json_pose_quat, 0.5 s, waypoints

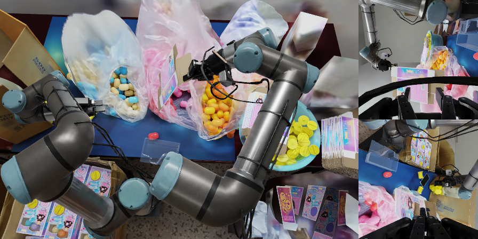R 388 -26 407, -4 78 -63, -4 63 78, 2. L 338 319 272, 15 -99 -5, -1 5 -100, 50. Camera -103 0 1209, 38 0 -93, 0 -100 0
{"right": {"position": [0.388, -0.026, 0.407], "rotation": [0.012, 0.025, -0.902, -0.432], "gripper": 0.002}, "left": {"position": [0.338, 0.319, 0.272], "rotation": [0.053, -0.056, 0.724, -0.686], "gripper": 0.050}}

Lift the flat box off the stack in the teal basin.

{"right": {"position": [0.385, 0.001, 0.407], "rotation": [0.011, 0.024, -0.902, -0.430], "gripper": 0.001}, "left": {"position": [0.340, 0.321, 0.273], "rotation": [0.054, -0.058, 0.717, -0.693]}}
